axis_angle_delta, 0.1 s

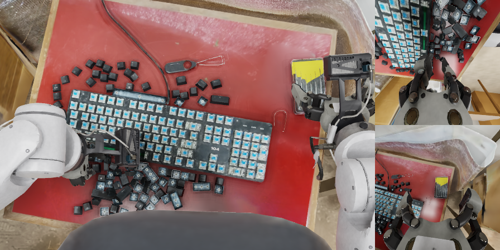R 461 -237 175, 80 13 -58, 14 -99 -2, 121. L 296 200 68, 1 -10 -99, -100 -9 0, 20. Camera 187 0 987, 21 1 -98, 7 -100 0

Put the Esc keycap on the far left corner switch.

left position: 0.0 -0.1 -1.0; rotation: 0.74 0.60 -0.30 0.3; gripper: 1.9
